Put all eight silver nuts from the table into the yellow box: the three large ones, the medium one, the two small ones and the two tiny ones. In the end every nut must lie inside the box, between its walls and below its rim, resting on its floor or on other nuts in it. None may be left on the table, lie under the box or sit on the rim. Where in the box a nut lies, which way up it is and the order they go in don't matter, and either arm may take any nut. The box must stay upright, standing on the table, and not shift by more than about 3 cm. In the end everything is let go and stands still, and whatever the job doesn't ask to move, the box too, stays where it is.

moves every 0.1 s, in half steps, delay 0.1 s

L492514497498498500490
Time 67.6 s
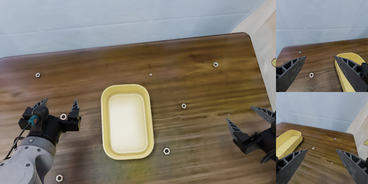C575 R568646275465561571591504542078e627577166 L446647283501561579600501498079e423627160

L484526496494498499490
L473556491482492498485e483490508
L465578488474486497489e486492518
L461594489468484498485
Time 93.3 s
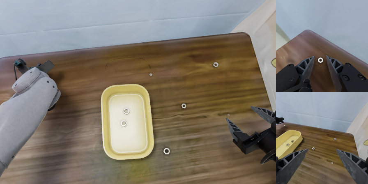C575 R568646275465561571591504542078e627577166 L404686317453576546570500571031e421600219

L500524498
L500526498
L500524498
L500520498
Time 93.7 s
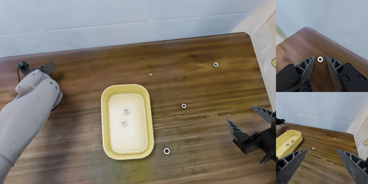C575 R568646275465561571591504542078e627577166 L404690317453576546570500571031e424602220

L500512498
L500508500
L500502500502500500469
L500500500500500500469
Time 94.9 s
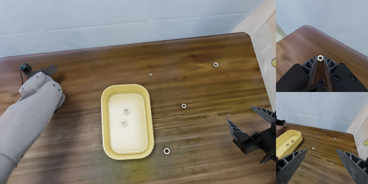C575 R568646275465561571591504542078e627577166 L406691316453576545570501571015e423602219

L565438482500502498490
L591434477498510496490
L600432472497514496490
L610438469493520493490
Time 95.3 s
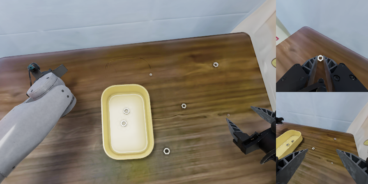C575 R568646275465561571591504542078e627577166 L423678310456577545573502568015e417598217

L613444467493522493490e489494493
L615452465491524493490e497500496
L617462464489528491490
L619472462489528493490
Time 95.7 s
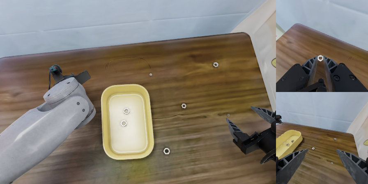C575 R568646275465561571591504542078e627577166 L443669303466582546583503556015e415596216

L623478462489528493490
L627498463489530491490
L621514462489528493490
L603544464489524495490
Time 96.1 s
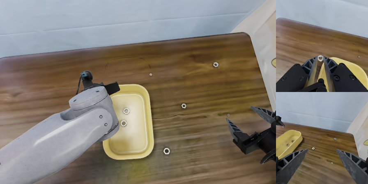C575 R568646275465561571591504542078e627577166 L467667295480588544592502538015e419597219

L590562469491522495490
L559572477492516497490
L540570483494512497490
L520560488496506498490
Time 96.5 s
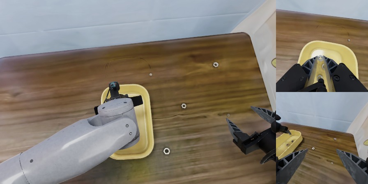C575 R568646275465561571591504542078e627577166 L484681289490591541597500524015e427602221

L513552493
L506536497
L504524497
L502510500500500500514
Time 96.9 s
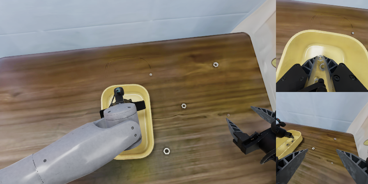C575 R568646275465561571591504542078e627577166 L486689288491591540597500523015e429605221

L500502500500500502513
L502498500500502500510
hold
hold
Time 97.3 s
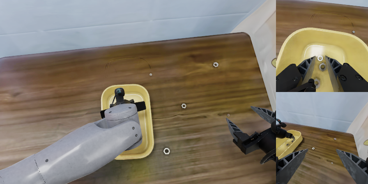C575 R568646275465561571591504542078e627577167 L486689288491591540597500523026e429606221

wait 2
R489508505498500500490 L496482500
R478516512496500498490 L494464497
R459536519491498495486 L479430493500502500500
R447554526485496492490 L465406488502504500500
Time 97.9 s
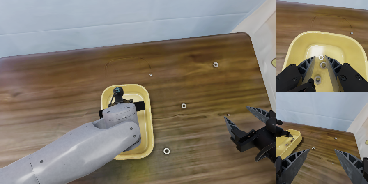C575 R565650276467564569592504540065e628575179 L484682286491592539598501522027e424602220

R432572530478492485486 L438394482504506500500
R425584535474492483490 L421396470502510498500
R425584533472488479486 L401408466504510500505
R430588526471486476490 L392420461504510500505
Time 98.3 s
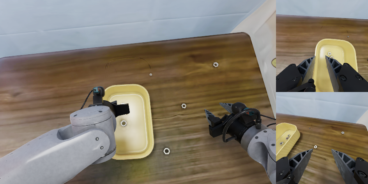C575 R553666283474579555592504539046e622567214 L469662281494591541599500515029e409592210

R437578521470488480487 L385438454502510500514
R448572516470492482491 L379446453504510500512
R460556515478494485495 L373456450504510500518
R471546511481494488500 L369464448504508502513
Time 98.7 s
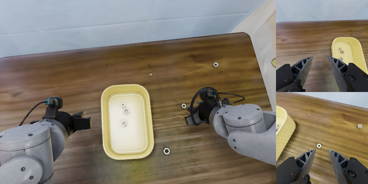C575 R544679287481591538591501542033e607565237 L449652272498591542600499506045e396581191

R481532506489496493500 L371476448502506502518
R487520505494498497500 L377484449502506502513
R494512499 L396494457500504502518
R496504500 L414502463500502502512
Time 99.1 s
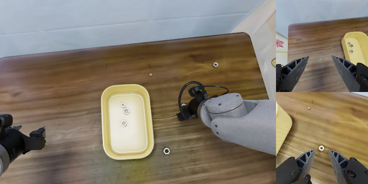C575 R541685288485594531590500544033e599567244 L426648262501590544600500498068e391571167

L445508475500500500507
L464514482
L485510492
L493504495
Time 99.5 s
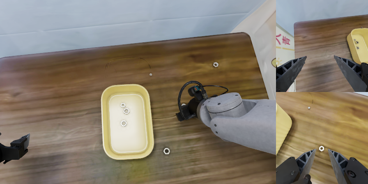C575 R541685288485594531590500544033e599567244 L416649258501590544600500497078e392567159

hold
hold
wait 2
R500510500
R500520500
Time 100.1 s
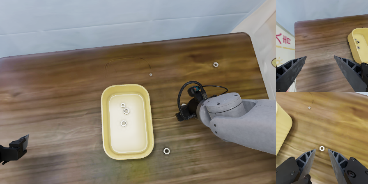C575 R541686288485594530590500544033e598568244 L415649258501590544600500498078e392567159

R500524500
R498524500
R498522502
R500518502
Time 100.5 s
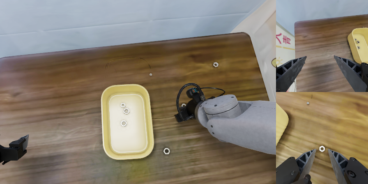C575 R541691288485594530590500544033e597571245 L415649258501590544600500498078e392567159

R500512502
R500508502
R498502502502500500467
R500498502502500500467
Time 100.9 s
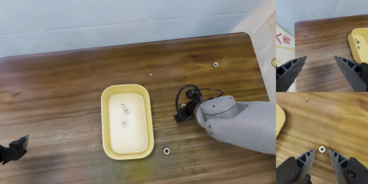C575 R541693288485594530590500544017e596572245 L415649258501590544600500498078e392567159

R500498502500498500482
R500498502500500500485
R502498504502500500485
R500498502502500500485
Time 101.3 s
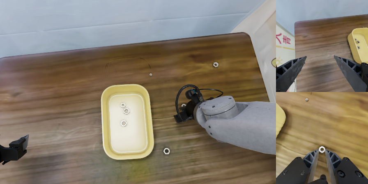C575 R540692288485594531590500544015e596572245 L415649258501590544600500498078e392567159

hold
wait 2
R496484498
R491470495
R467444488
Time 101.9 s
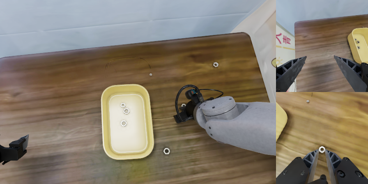C575 R540690287485594531590500544015e596570245 L415649258501590544600500498078e392567159

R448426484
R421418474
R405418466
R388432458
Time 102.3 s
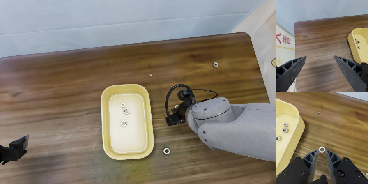C575 R527675281486594530590499543015e594565247 L415649258501590544600500498078e392567159

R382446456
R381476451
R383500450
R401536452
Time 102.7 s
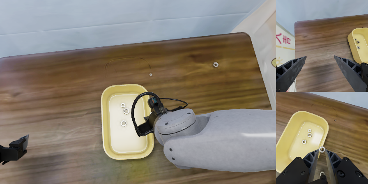C575 R507668275486594532590500543015e583565251 L415649258501590544600500498078e392567159

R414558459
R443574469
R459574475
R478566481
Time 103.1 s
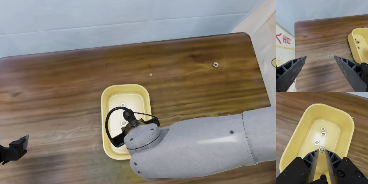C575 R492680269485594532590500544015e567575255 L415649257501590544600500498078e392567159

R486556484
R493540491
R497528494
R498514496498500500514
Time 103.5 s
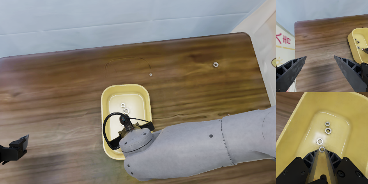C575 R490688267485594531590500544015e563581255 L415649257501590544600500498078e392567159

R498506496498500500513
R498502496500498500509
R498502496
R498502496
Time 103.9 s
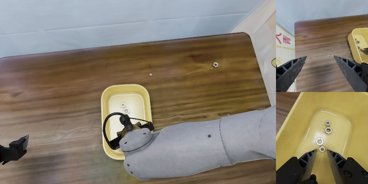C575 R490689267485594531590500544027e563581255 L415649257501590544600500498078e392567159

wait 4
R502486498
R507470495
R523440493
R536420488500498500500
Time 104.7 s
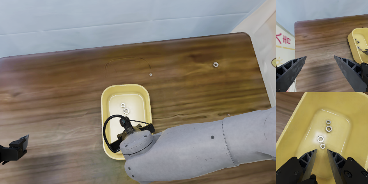C575 R492685265485594530589500545027e565579255 L415649257501590544600500498078e392567159

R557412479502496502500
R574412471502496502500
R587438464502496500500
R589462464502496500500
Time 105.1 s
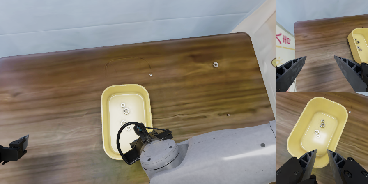C575 R503670258483594529587500549027e579569253 L415649257501590544600500498078e392567159

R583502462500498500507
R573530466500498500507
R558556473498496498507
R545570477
